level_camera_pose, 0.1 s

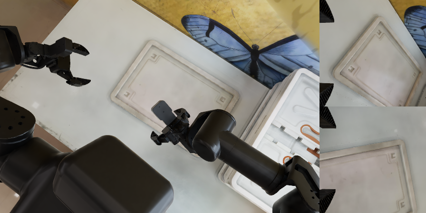R 18 981 125, -28 91 30, 73 -1 69, 105. L -269 956 335, 61 79 6, 11 -1 -99, 104. Camera 1157, 0 98 19, 100 0 0
R505745281472591530573499569105 L433739334561579506511499401104

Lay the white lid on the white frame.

R500751282469591527566500575105 L433739334561579506511499401103
